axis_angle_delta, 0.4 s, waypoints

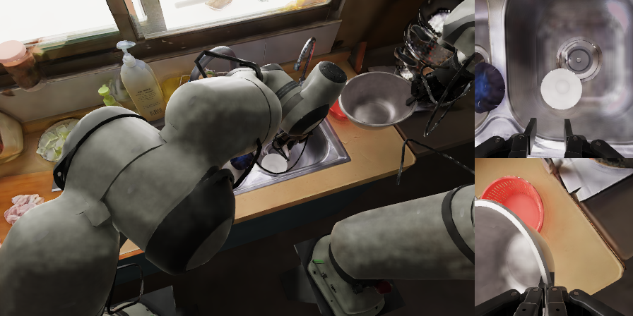R 336 -645 379, 19 13 -97, -59 -77 -22, 5. L 374 -275 233, 9 11 -99, -4 -99 -12, 36. Camera 2 3 978, 45 -14 -88, -29 -96 0

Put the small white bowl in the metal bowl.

right position: -0.7 -4.1 0.4; rotation: 0.04 -0.34 0.94 7.7; gripper: 0.0
left position: 1.2 -3.5 -4.8; rotation: 0.46 -0.29 -0.84 2.8
